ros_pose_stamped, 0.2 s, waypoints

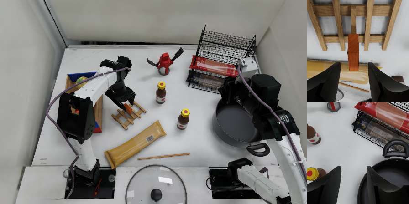R 269 -226 305, 87 25 -42, 27 -96 0, 36. L 308 162 95, 2 0 -100, 72 -69 1, 40. Camera -155 46 951, 49 -1 -87, 0 -100 1
right_pose: {position: {x: 0.2690, y: -0.2260, z: 0.3049}, orientation: {x: -0.834, y: -0.116, z: -0.535, w: 0.075}}
right_gripper: {position: 0.0357}
left_pose: {position: {x: 0.3081, y: 0.1624, z: 0.0948}, orientation: {x: 0.920, y: 0.393, z: 0.007, w: 0.005}}
left_gripper: {position: 0.0400}

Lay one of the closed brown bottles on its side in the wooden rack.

right_pose: {position: {x: 0.2690, y: -0.2261, z: 0.3047}, orientation: {x: -0.836, y: -0.113, z: -0.531, w: 0.073}}
right_gripper: {position: 0.0361}
left_pose: {position: {x: 0.3067, y: 0.1622, z: 0.1025}, orientation: {x: 0.921, y: 0.390, z: 0.009, w: 0.003}}
left_gripper: {position: 0.0403}
